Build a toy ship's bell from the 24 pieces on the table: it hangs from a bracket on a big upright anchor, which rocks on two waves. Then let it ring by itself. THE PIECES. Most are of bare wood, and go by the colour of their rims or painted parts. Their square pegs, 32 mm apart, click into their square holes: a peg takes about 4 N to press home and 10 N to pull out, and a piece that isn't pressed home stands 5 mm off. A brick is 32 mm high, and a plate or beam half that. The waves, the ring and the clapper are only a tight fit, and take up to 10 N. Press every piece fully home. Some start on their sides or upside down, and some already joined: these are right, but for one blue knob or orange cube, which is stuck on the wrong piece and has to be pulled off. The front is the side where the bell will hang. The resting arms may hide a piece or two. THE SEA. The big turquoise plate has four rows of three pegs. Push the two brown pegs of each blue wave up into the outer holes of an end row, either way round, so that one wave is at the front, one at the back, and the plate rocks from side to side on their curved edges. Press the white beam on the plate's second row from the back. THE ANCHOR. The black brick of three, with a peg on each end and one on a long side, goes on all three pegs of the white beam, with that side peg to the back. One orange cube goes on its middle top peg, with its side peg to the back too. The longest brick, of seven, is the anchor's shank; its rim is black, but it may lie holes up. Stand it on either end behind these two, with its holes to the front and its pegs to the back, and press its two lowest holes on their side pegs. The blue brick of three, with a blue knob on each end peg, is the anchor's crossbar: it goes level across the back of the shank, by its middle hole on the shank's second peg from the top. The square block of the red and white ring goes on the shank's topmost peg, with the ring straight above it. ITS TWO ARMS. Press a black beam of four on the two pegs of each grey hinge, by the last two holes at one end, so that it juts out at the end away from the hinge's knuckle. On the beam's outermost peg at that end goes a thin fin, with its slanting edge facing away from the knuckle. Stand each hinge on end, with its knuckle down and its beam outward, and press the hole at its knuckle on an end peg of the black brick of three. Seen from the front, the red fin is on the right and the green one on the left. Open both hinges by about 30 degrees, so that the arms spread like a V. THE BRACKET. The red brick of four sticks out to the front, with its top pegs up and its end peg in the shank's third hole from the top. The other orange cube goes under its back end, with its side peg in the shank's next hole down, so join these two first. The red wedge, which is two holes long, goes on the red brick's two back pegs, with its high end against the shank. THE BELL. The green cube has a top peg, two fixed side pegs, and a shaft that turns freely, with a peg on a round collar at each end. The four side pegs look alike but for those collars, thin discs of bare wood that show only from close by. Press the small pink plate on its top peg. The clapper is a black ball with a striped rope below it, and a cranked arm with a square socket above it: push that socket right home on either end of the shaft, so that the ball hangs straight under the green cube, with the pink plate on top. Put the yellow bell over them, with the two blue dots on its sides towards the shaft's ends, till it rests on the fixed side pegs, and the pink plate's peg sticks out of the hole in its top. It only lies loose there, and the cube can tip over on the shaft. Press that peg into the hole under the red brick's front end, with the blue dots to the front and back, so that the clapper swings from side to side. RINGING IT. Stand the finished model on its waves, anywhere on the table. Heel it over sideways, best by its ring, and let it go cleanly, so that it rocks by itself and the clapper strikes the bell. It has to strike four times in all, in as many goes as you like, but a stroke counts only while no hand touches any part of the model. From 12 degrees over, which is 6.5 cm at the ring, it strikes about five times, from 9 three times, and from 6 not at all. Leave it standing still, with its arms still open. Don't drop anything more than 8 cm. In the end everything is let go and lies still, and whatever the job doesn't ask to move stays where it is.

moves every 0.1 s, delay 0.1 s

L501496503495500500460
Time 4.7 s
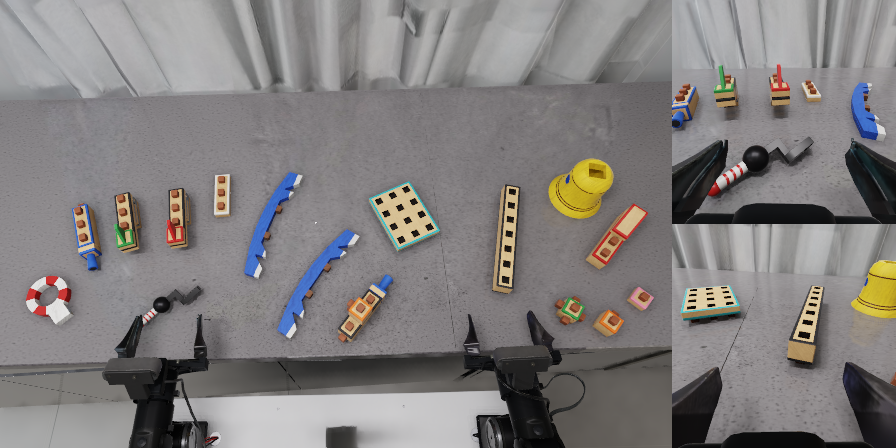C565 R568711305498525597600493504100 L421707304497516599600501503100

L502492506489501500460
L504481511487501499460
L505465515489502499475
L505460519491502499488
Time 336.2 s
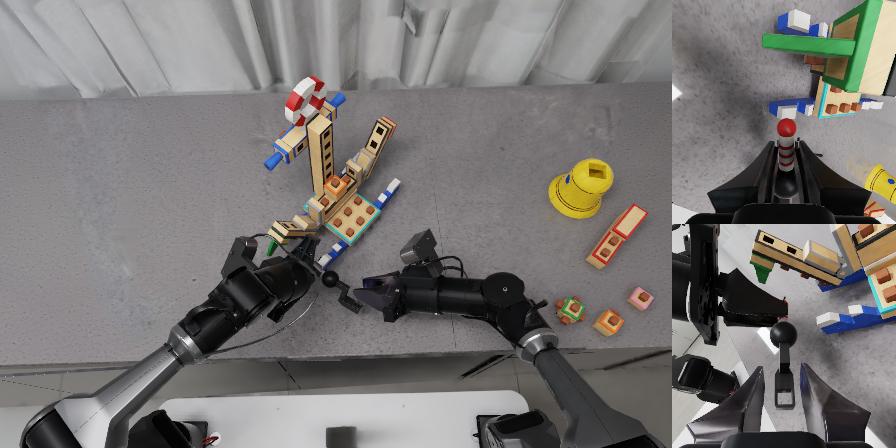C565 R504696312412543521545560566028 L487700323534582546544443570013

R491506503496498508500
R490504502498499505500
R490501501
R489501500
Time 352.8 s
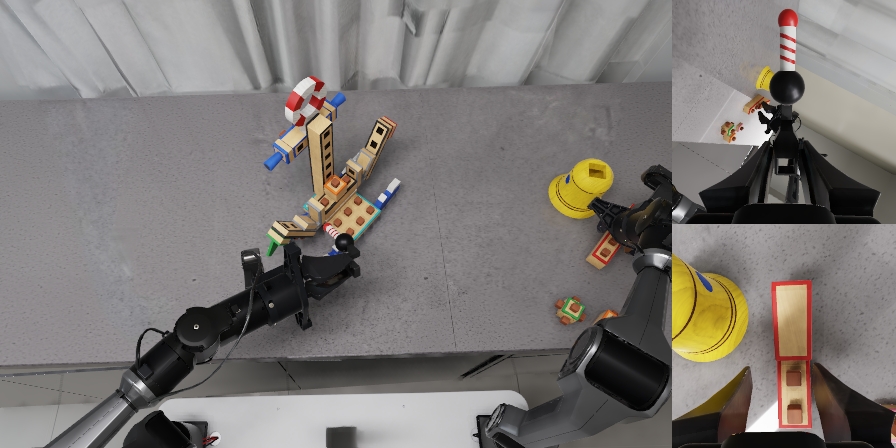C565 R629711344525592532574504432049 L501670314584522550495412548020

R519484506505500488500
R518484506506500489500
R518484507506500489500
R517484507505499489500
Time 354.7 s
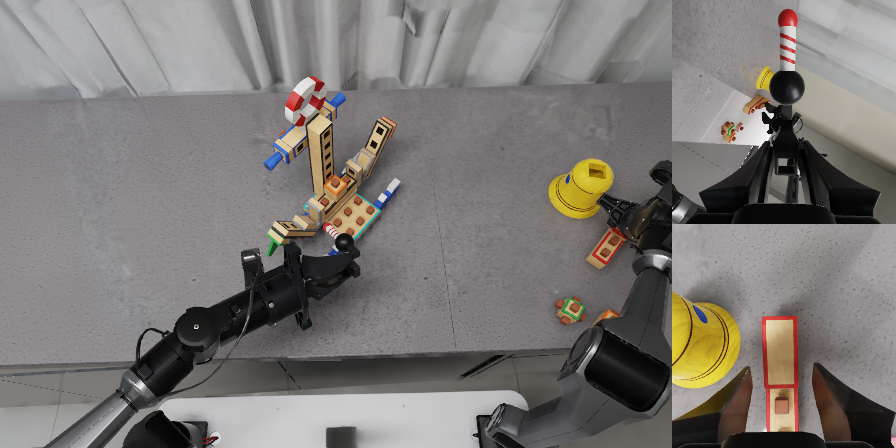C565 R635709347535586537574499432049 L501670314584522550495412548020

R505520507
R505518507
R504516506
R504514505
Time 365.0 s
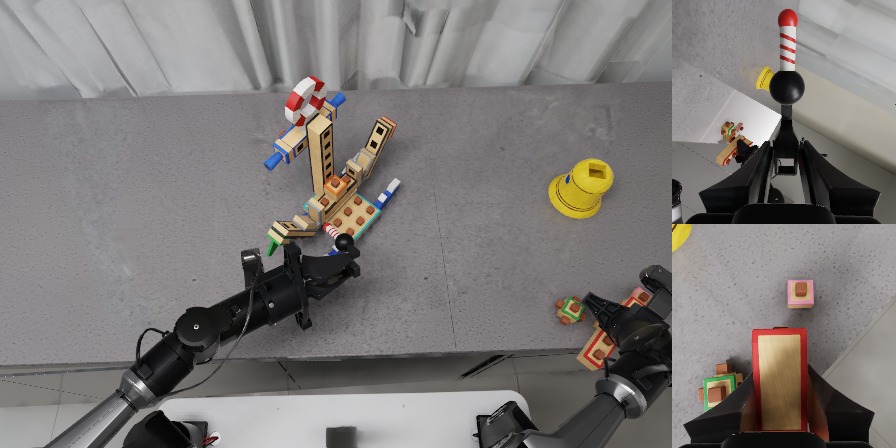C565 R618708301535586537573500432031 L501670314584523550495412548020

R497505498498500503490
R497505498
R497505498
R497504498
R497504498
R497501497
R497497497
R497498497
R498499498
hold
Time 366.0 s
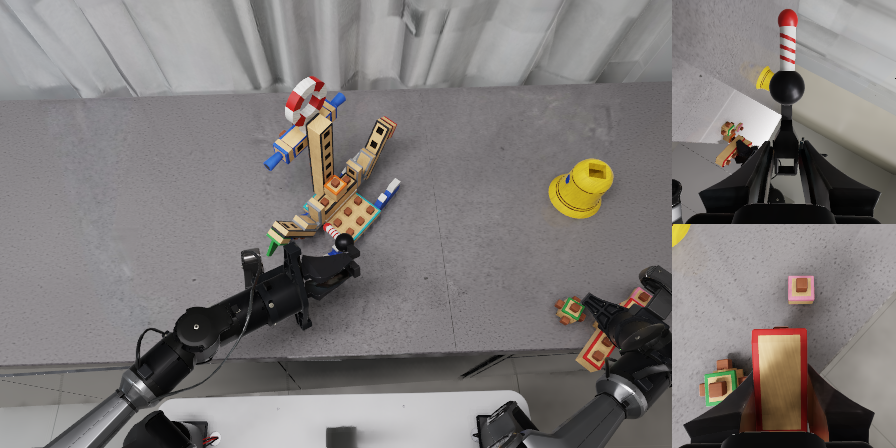C565 R617709300533588535574500432031 L501670314584523550495412548020

R503495501
R504494502
R504494502
R504495502
R503496502
R503499502
R503501502
R503500502
R503500502
R503500502
R503500502
R503500502
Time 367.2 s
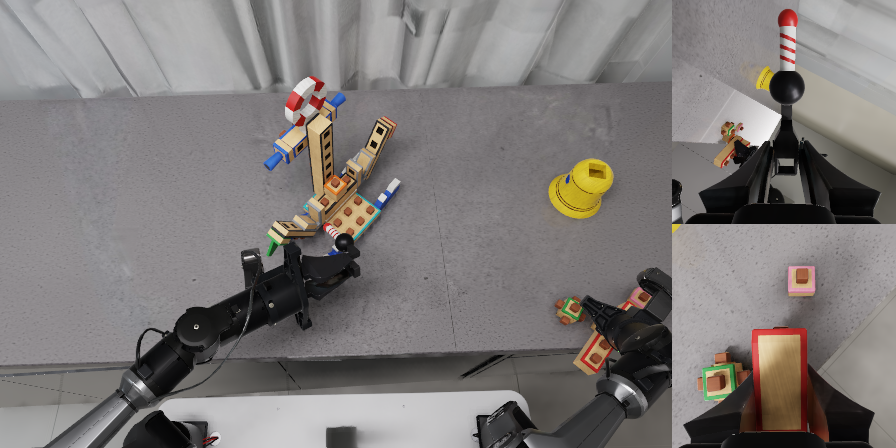C565 R617710300532588534573500432031 L501670314584523550495412548020

R502500501
hold
hold
hold
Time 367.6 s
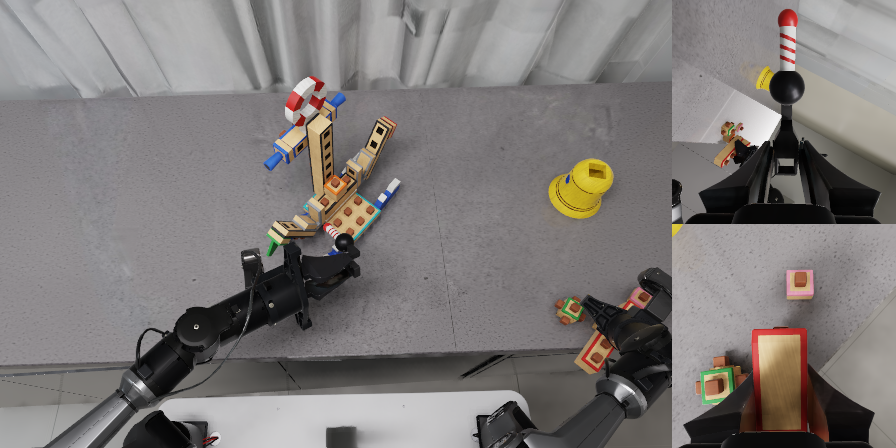C565 R617710300533588535573500432031 L501670314584523550495412548020

hold
R497506499499499501490
R495511497498499502490
R491518494495498505490
R486524490493498508490
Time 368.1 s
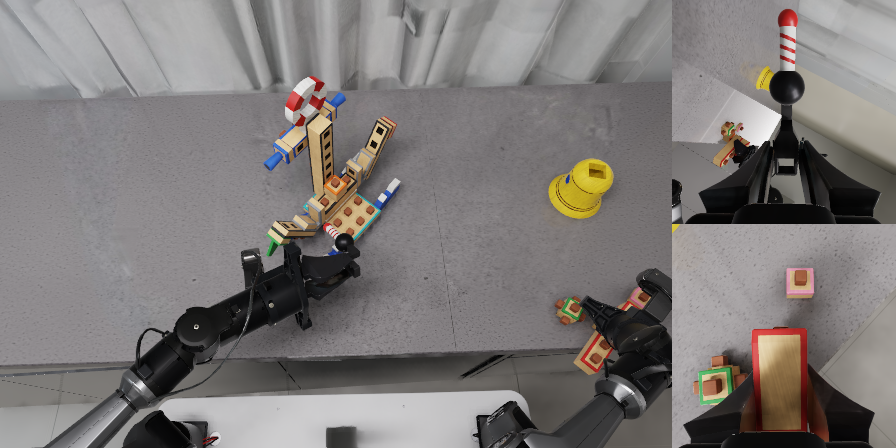C565 R617711300533588535573500432031 L501670314584523550495412548020

R485525489492498509490
R483526488492498510490
R483525488492498509490
R483524489492498509490
R483524489492498509490
R483524489492498509490
R488517493495499506490
R493509497498499503490
R497503500500499500490
R501497504502500498490
R501498503
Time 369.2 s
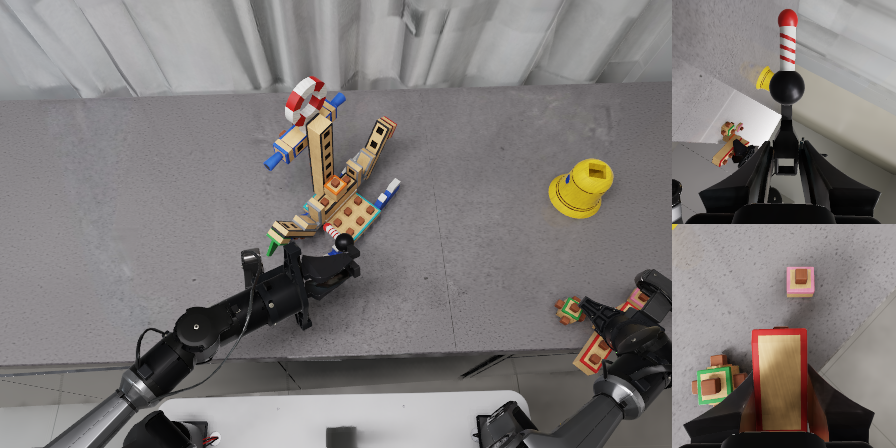C565 R617711300533587535573499432031 L501670314584523550495412548020

R501500502
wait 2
R499488503
R498475505501498500490
R491465517502494499490
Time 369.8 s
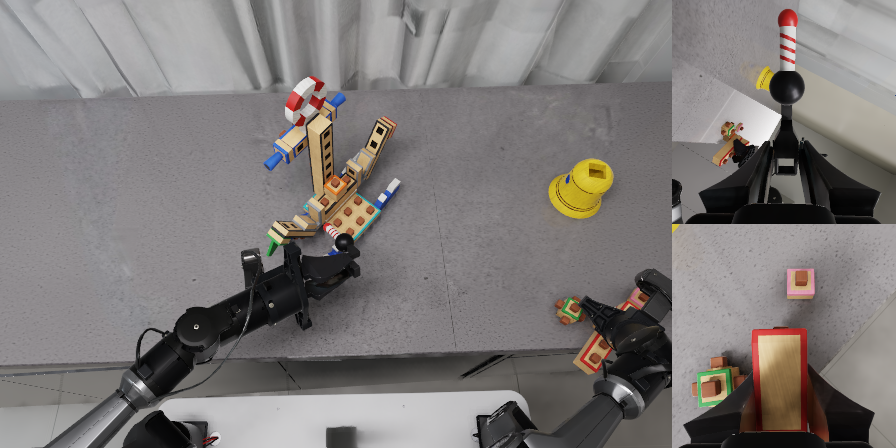C565 R617710300533587535574500432031 L501670314584523550495412548020

R485460529504490498490
R480467536505488497490
R479474537506488498490
R480479536506489498490
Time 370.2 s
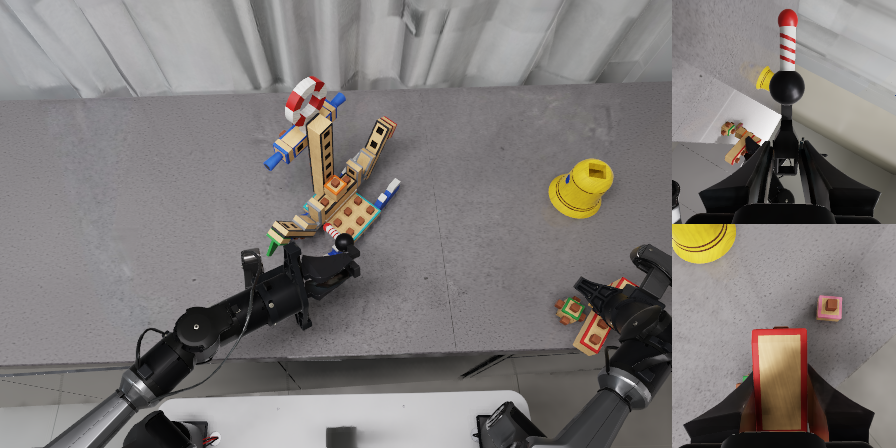C565 R612701309529586542581501441031 L501670314584523550495412548020

R481481538506488498490
R481481541507488497490
R482480542508488496490
R482481542509488496490
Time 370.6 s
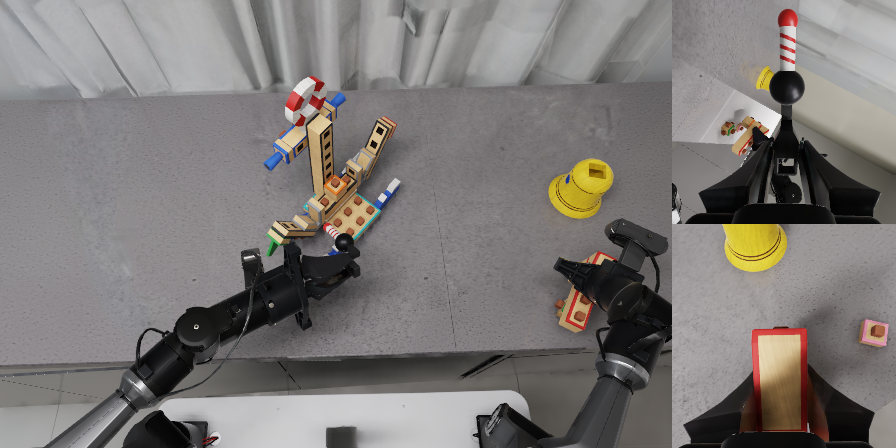C565 R604699320522585548589503454031 L501670314584523550495412548020

R481481543509488496490
R481482543509488496490
R480482544510487497490
R479483545510487497490
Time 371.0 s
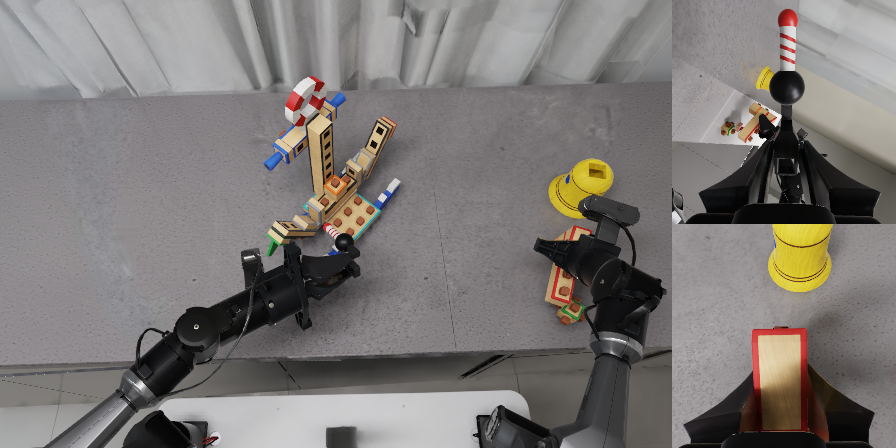C565 R598699332516582554594503467031 L501670314584523550495412548020

R479482544511487497490
R478483545511487496490
R478483545512486496490
R478483544512487497490
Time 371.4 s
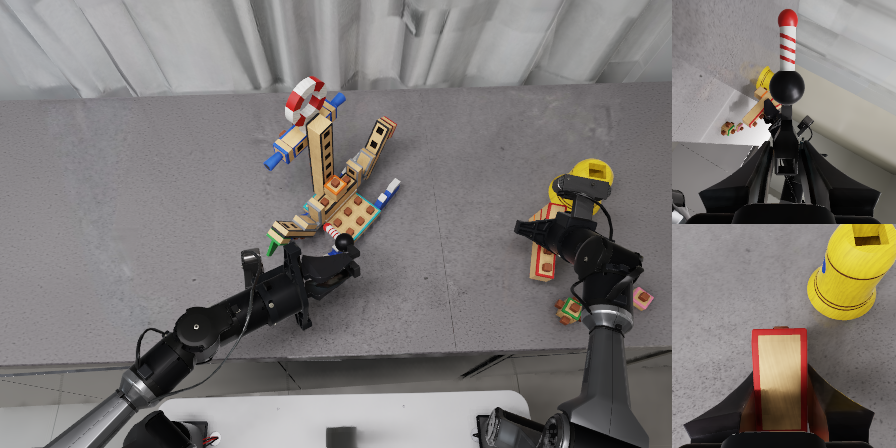C565 R591701345508580559598504481031 L501670314584523550495412548020

R478484544512487497490
R478484544512487497490
R478483543513487497490
R478485543513487497490
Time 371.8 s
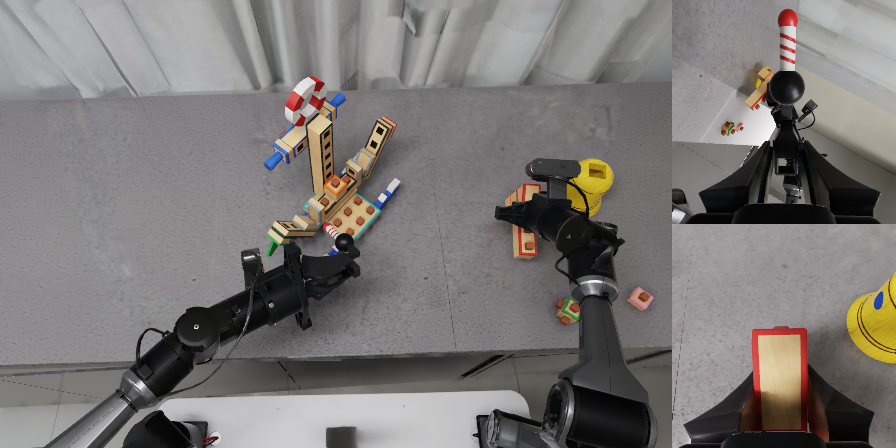C565 R583704357500577563600503497031 L501670314584523550495412548020

R478485542513488497490
R479485539513489498490
R485479527512492498490
R489479521511494499490
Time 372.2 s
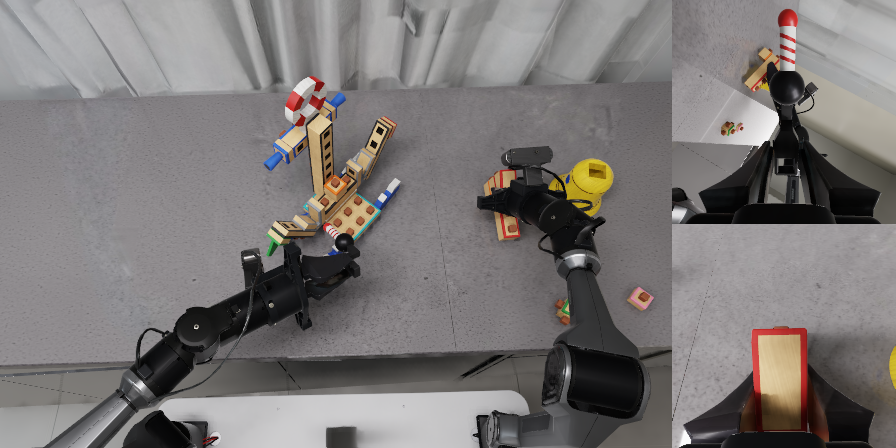C565 R577710368491574566599502511031 L501670314584523550495412548020

R491480518510496499490
R491481517510496499490
R490484514509497500490
R492486509507498500490
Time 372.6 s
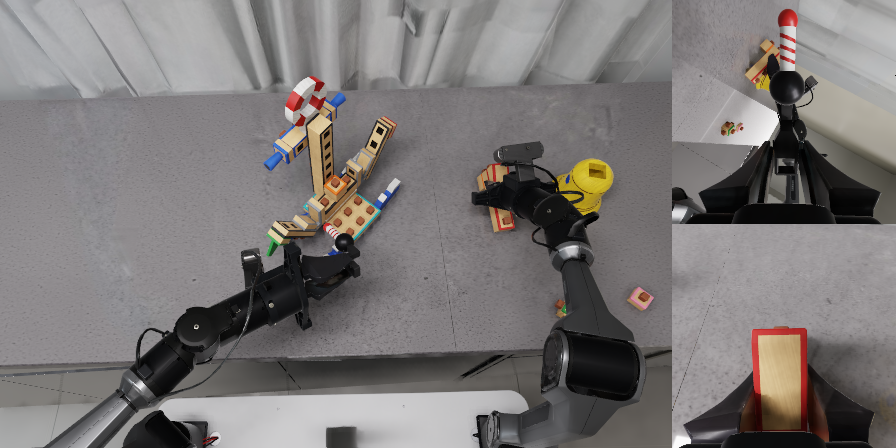C565 R575712373489571570599500515031 L501670314584523550495412548020

R493489505505498501490
R493491502504499501490
R493494501504498501490
R494497499503499501490
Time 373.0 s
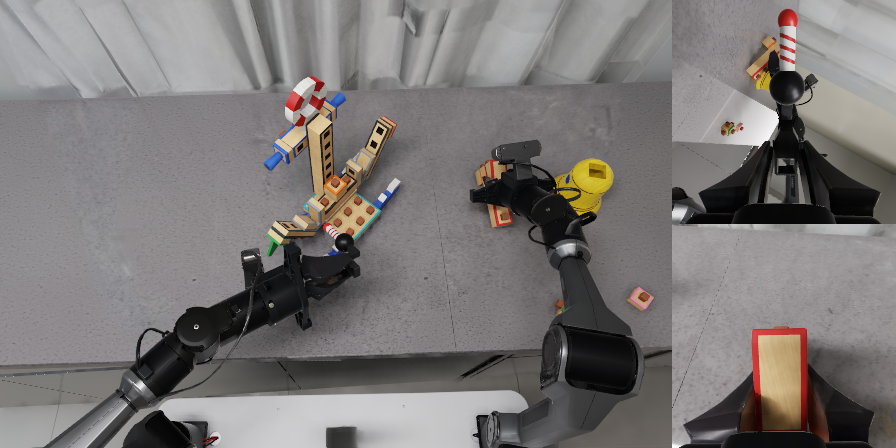C565 R575712376489568572599499516031 L501670314584523550495412548020

R493498498
R493498497
R493498497
R493497497
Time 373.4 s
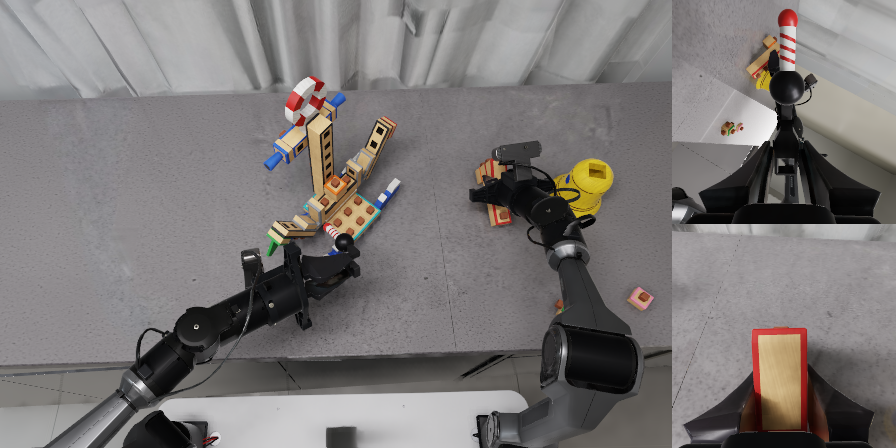C565 R575712376489567574599499515031 L501670314584523550495412548020

R493497496
R493497496
R493498497
R493497497
R493497496
R493497496500498501519
R493498496500498501519
R493497496500498501516
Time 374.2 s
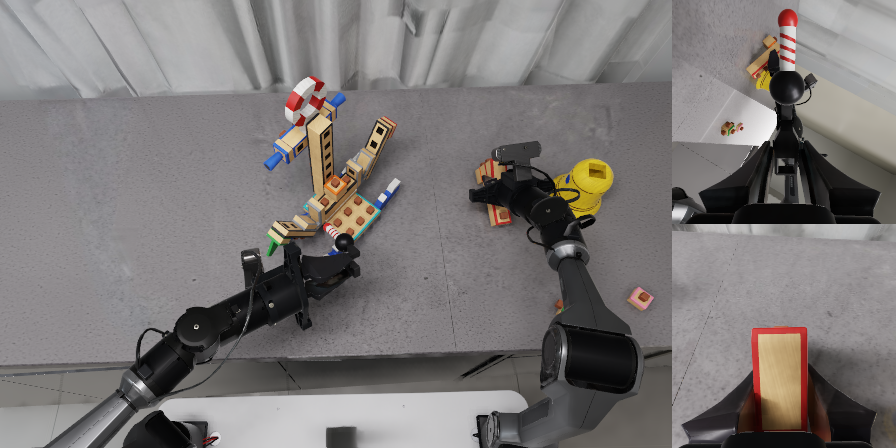C565 R575714376489568573599500515040 L501670314584523550495412548020

R493486499503498500500
R494479501504499500500
R495481501504499501500
R497485501503499501500
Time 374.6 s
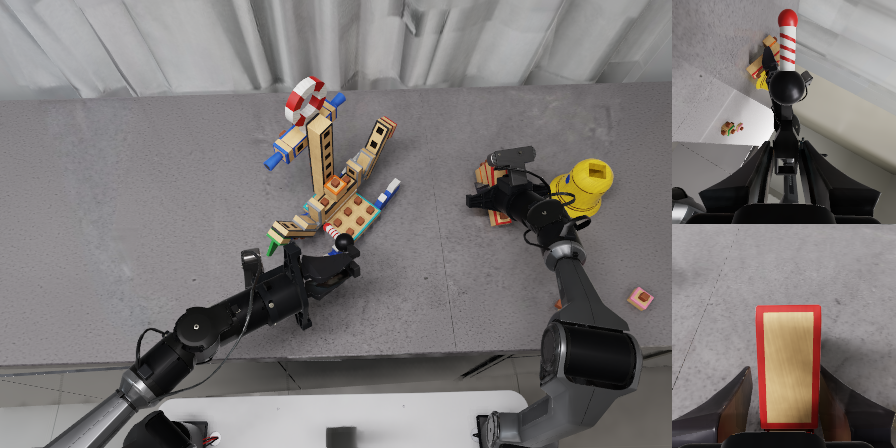C565 R574715375488569572599500517049 L501670314584523550495412548020

R501482491
R505479482501500500500
R508476474
R509479471499502500500
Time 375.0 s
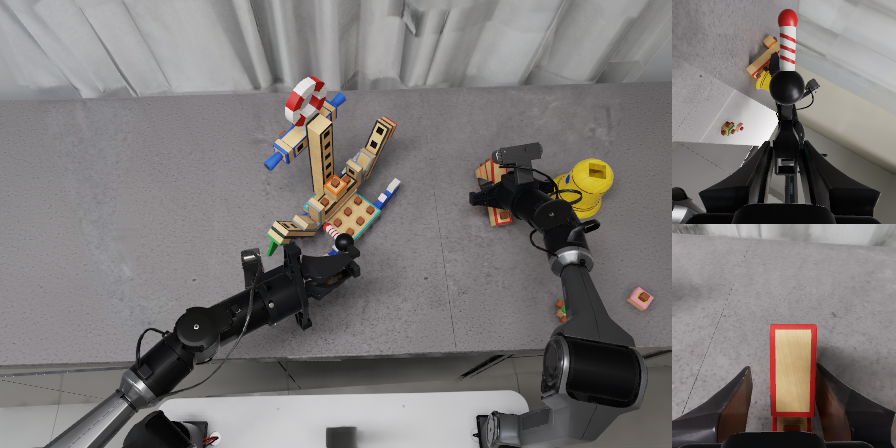C565 R574707373487566574598499518049 L501670314584523550495412548020

R513487470497505500500
R517493471495507501500
R526503471492510502500
R533510470490513504500
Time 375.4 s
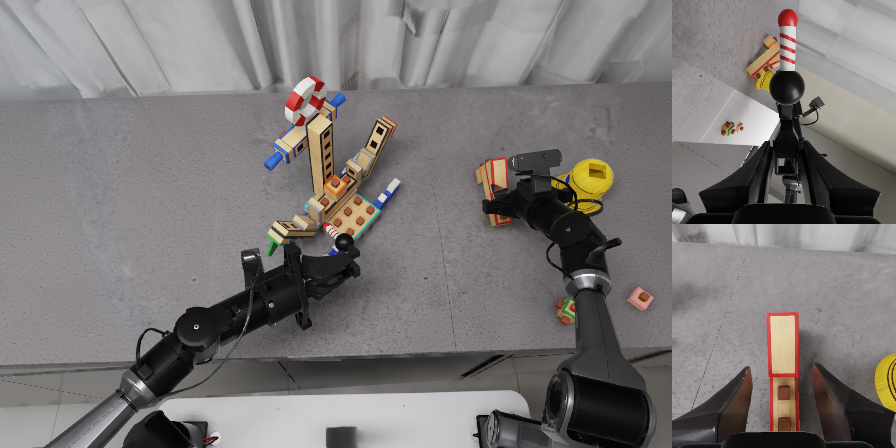C565 R577700364490566574599499514049 L501670314584523550495412548020

R531513474491513504500
R532514474490514504500
R533515473490515504500
R533515474490514504500
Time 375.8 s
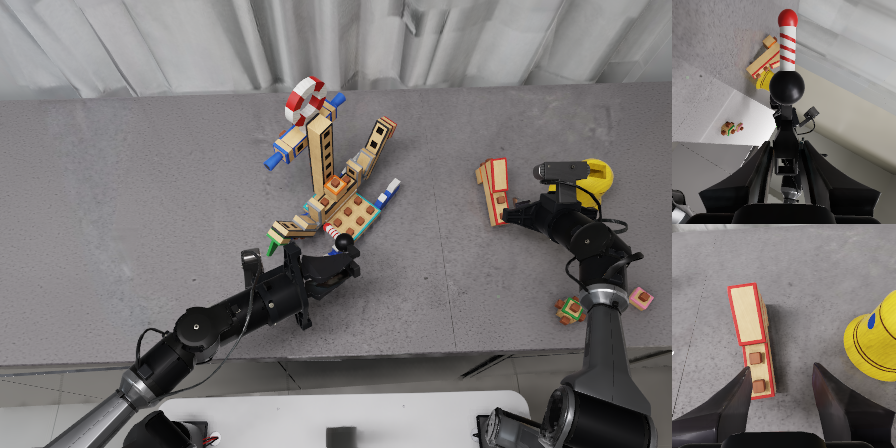C565 R587700355497572569600503501049 L501670314584523550495412548020

R534516473489515504500
R535516471489515504500
R533515473490515503500
R535514473490515503500
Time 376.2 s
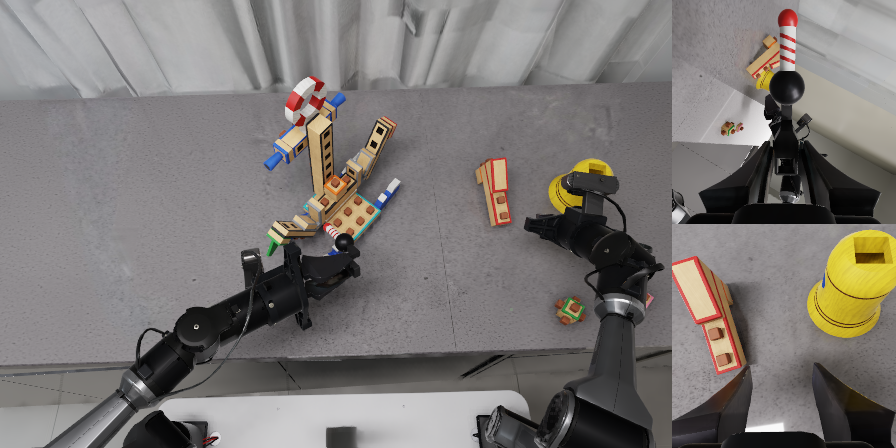C565 R597702346505579561599506485049 L501670314584523550495412548020

R536514472489515504500
R535513474490514504500
R535513474489515504500
R536515472489515504500
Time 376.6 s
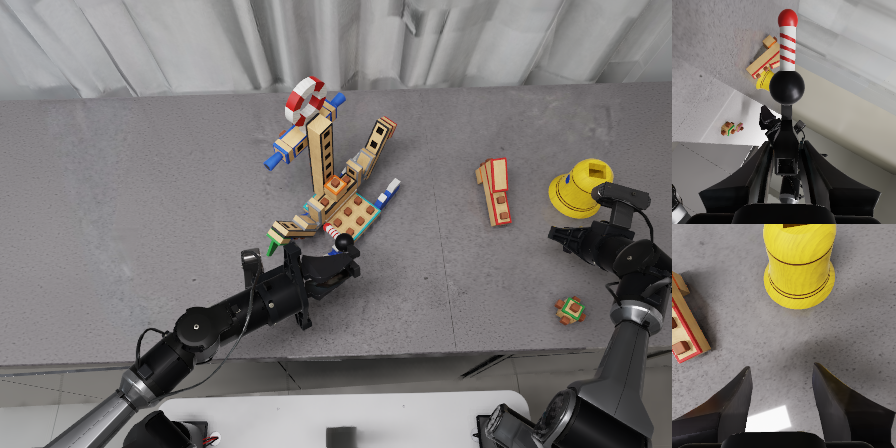C565 R607703338511584553595507470049 L501670314584523550495412548020

R535517473489514504500
R536518472488515505500
R536519471488515505500
R534518473488514505500
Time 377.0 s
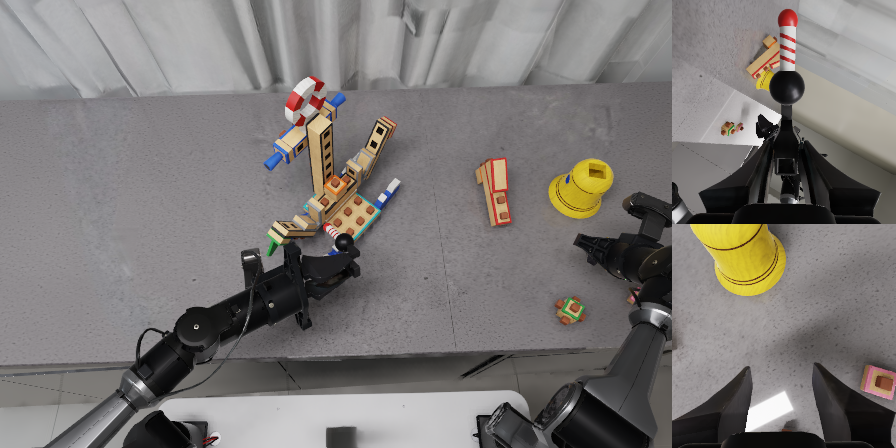C565 R617704330516589543589506455049 L501670314584523550495412548020

R534518472488514505500
R533518472488514505500
R530518473489513505500
R524517478491510504500
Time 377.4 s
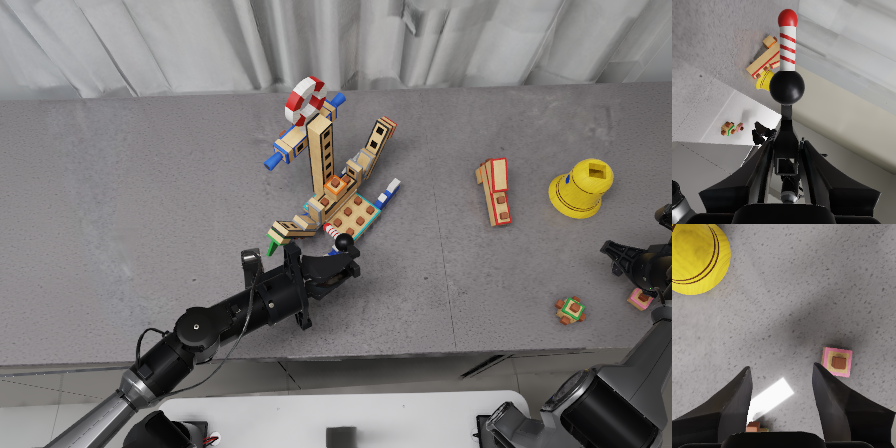C565 R627705322518593533581505442049 L501670314584523550495412548020

R519518482492508504500
R516519485493506503500
R515519486493506503500
R513519488493505503500
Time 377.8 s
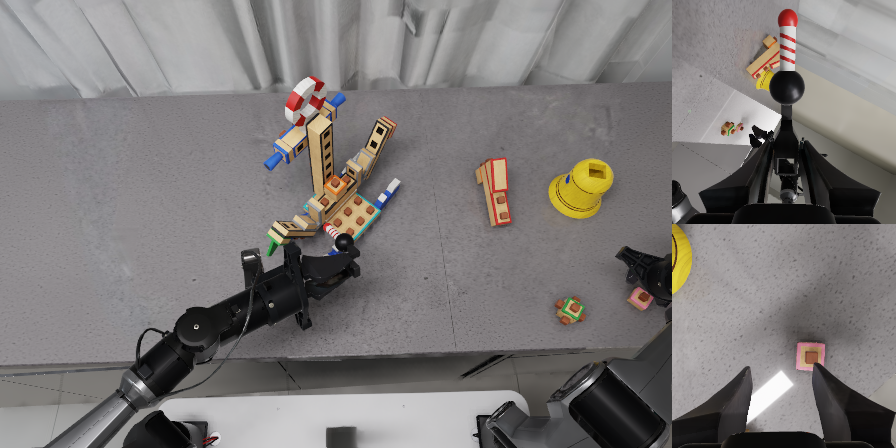C565 R632707318519594527576503435049 L501670314584523550495412548020

R512518489493505503500
R511517489494504503500
R511517489494504503500
R511516488494504503500
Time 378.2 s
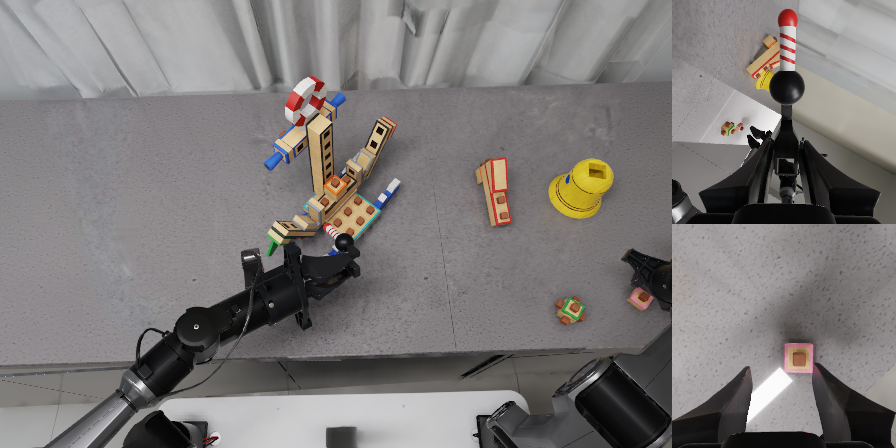C565 R635709316519595524574502432049 L501670314584523550495412548020

R509515490494503503500
R506514491495502502500
R504513492495501502500
R503513493495501502500
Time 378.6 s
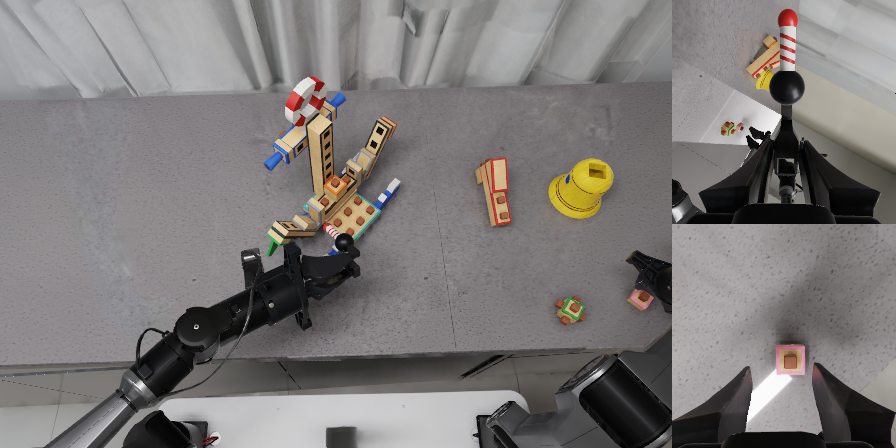C565 R637710316519596523572502431049 L501670314584523550495412548020

R503513493495501502500
R503513493495501502500
R502511494496501502500
R501507496
R500504497
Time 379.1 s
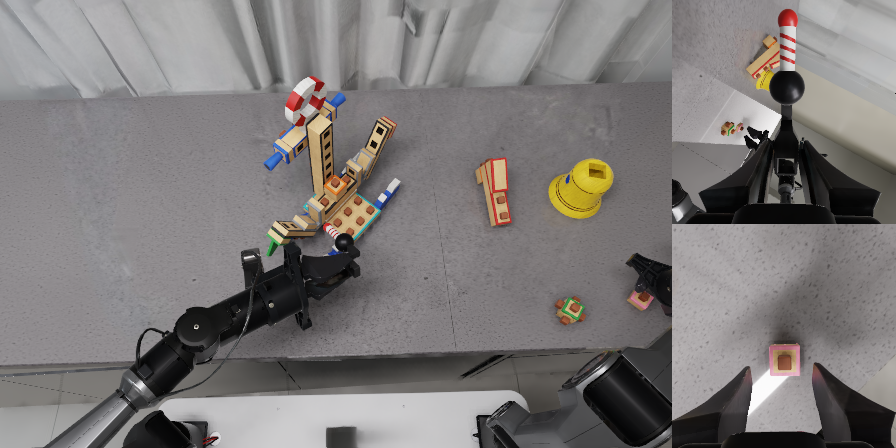C565 R638712314518596519572500430049 L501670314584523550495412548020

R499502498
R499501499
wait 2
R500507500
R501512501
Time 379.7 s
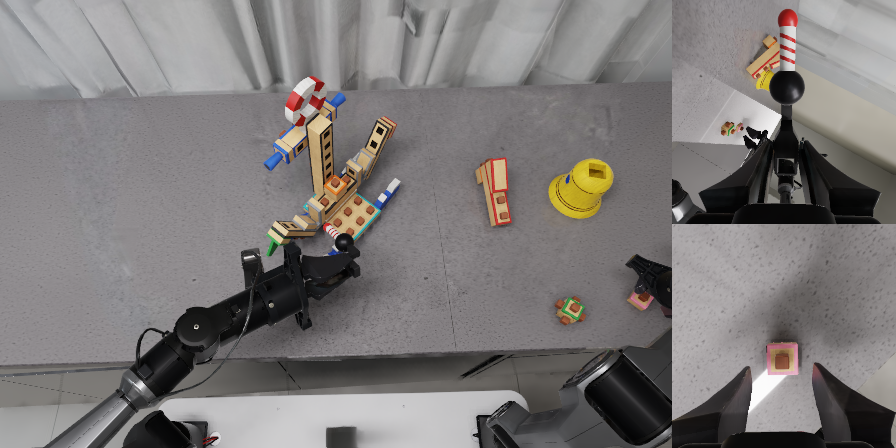C565 R638713314518597518572500430049 L501670314584523550495412548020

R502511501
R504510503
R505509504
R505509504
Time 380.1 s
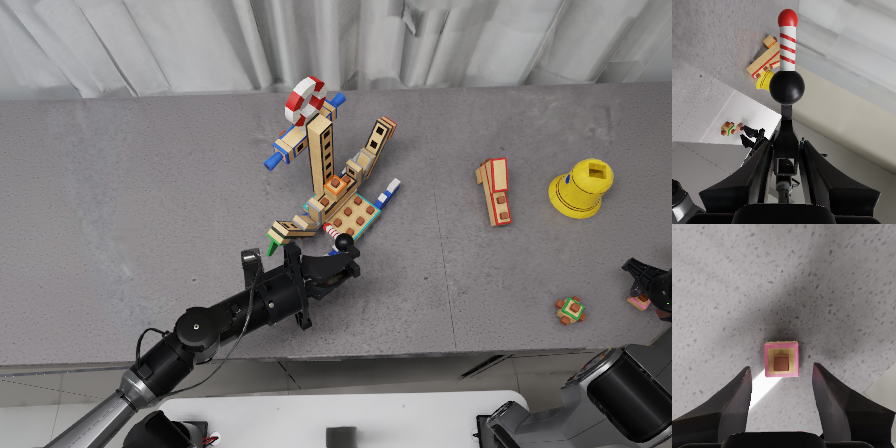C565 R638716313516597517571500430049 L501670314584523550495412548020

R504508504
R503507504
R503507505
R503506505
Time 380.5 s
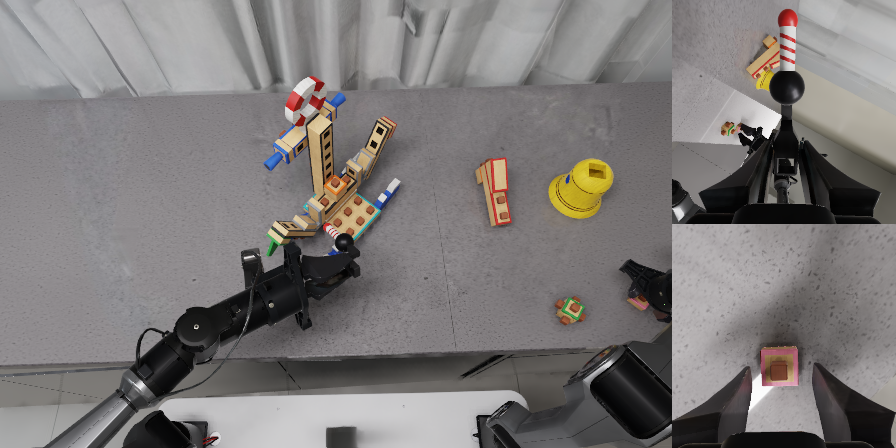C565 R638719314517597517571500430049 L501670314584523550495412548020

R503505505
R502503505
R502502504
R501500504
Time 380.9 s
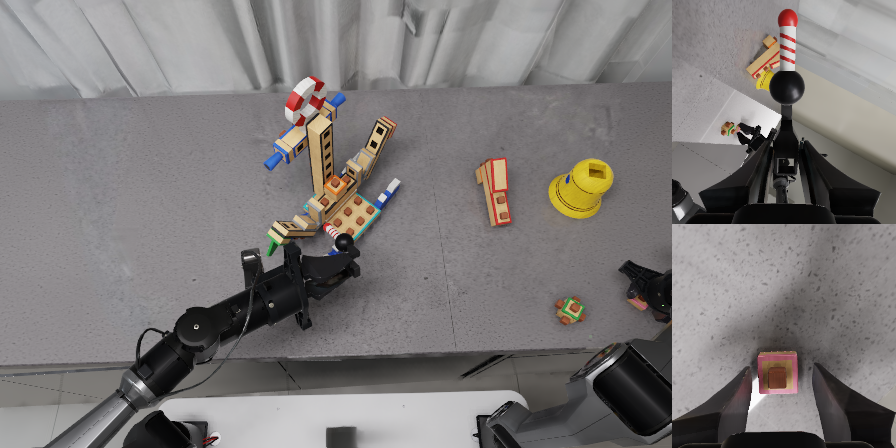C565 R639721314517597517571500429049 L501670314584523550495412548020

R501500504
R501499504
R501499504502499499460
R500499503501499499460
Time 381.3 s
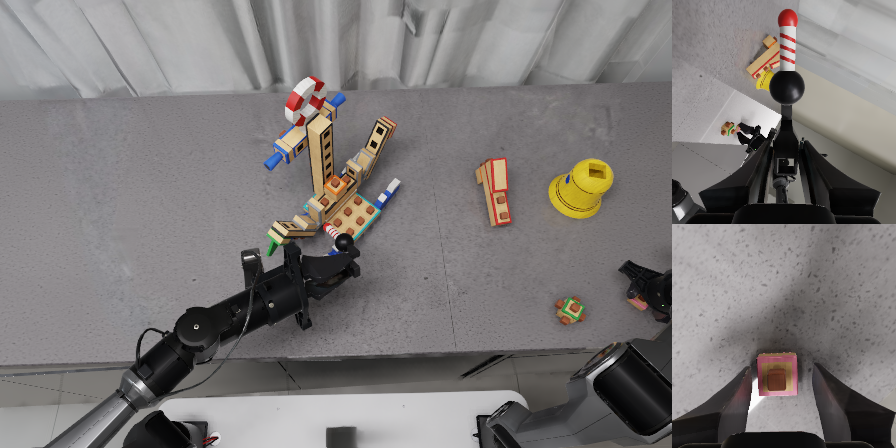C565 R639721314517597517571500429042 L501670314584523550495412548020

R500500503501499500465
R499500502501499500470
R499499501501499500470
R500500501500500500470
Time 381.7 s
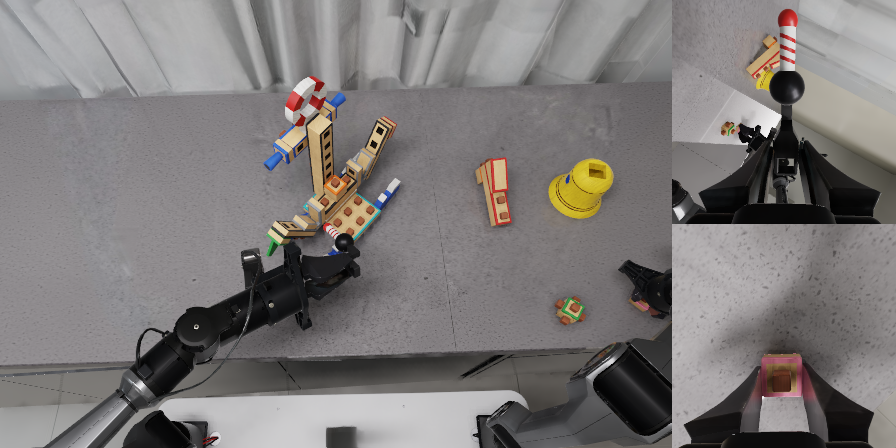C565 R639721315518597518571500430031 L501670314584523550495412548020

hold
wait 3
R497487499
R495475499
R483469496501498500490
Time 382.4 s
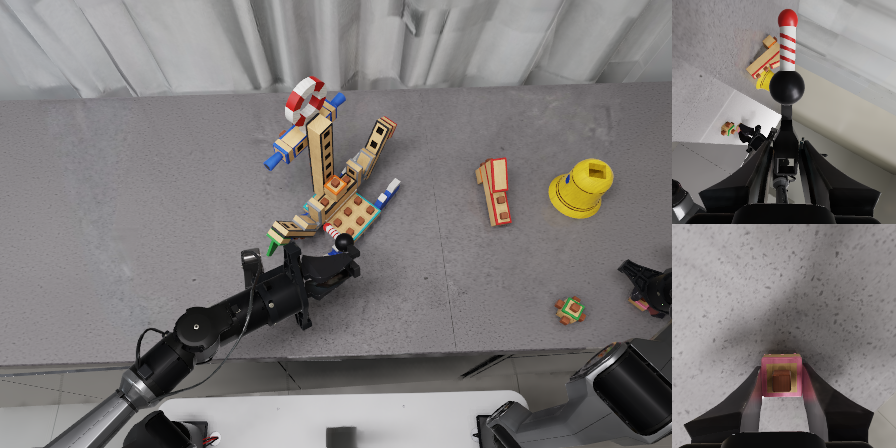C565 R639721315517597518572500431031 L501670314584523550495412548020

R472467494501497499490
R471474494501497499490
R466481492500497500490
R462485490500497500490
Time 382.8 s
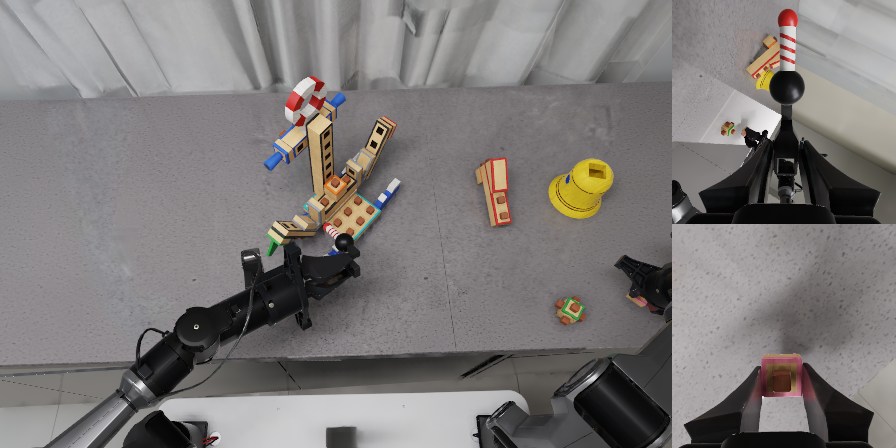C565 R632711314518596520574500433031 L501670314584523550495412548020

R459486488500496500490
R458486488500496500490
R459486488499496500490
R459487488499496500490
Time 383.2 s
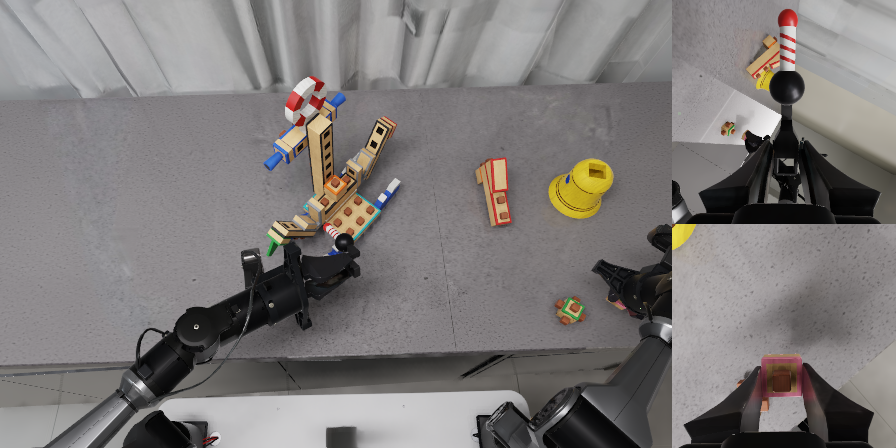C565 R619706311518596523578501437031 L501670314584523550495412548020

R463490488499497501490
R468493488498498501490
R474496489497498501490
R480498491497499501490
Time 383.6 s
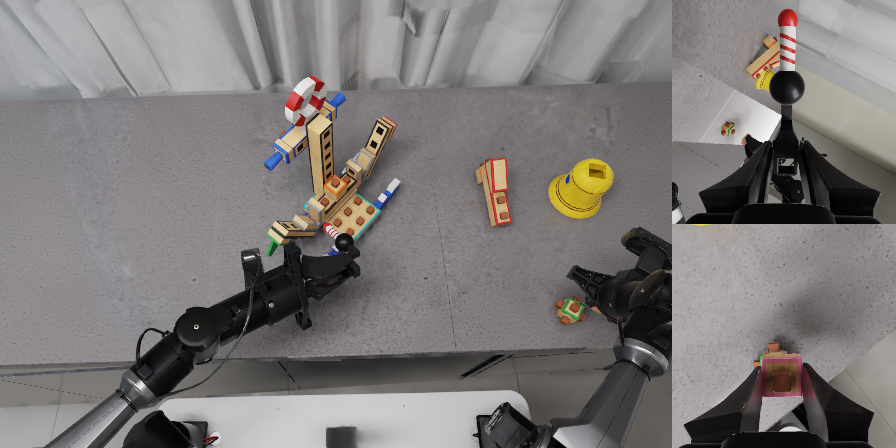C565 R606701308517595525581502441031 L501670314584523550495412548020

R487505493496499501490
R492510494495500502490
R497511495495500502490
R500511496496501502490
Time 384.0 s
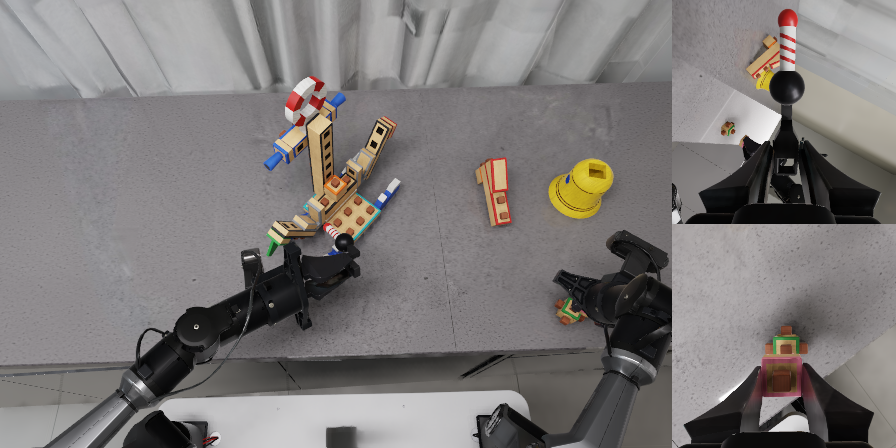C565 R601701307515596525582502443031 L501670314584523550495412548020

R501512497496501501490
R502513497496501501490
R503513499497501500490
R504512499
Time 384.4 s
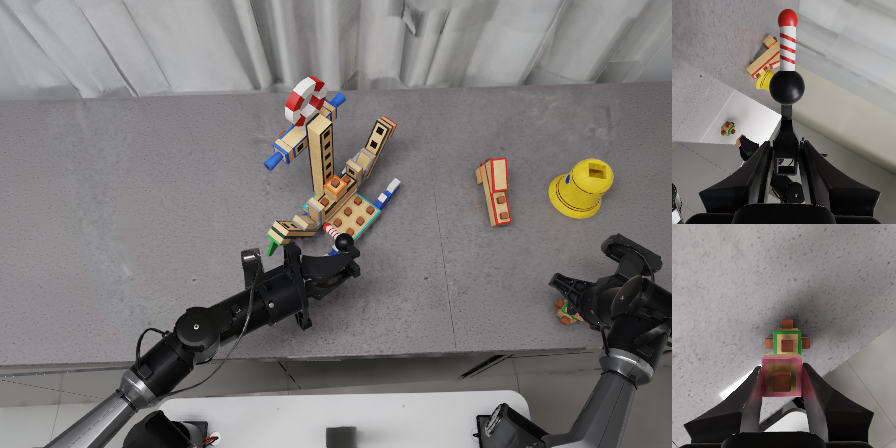C565 R600704306514596523582502443031 L501670314584523550495412548020

R505509500
R505507499
R504505499
R504505499
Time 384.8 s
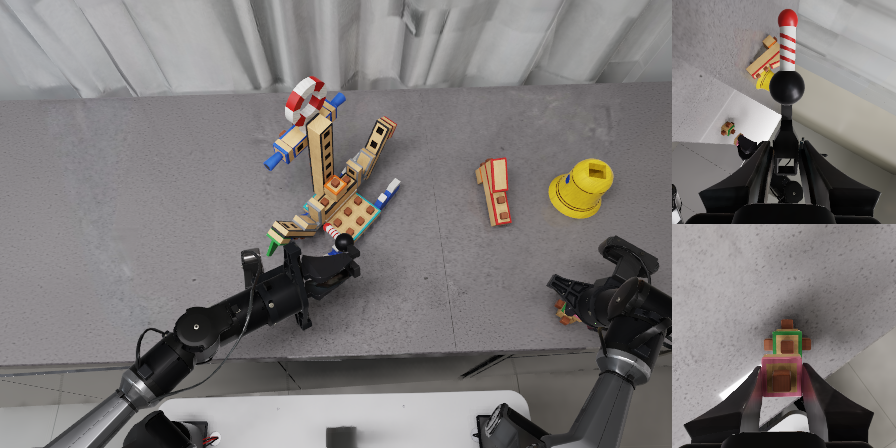C565 R600706306514596523582502443031 L501670314584523550495412548020

R504504499
R504504499
R504504500
R503503500
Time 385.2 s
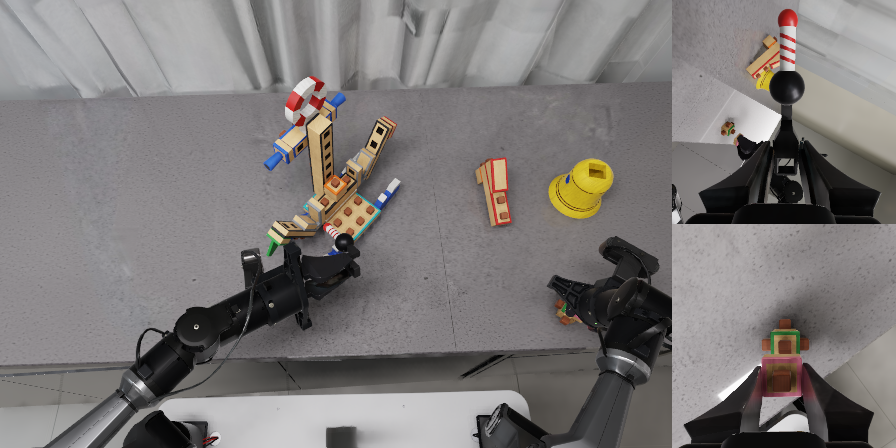C565 R601706305515596522582501442031 L501670314584523550495412548020

R502502500
hold
hold
hold
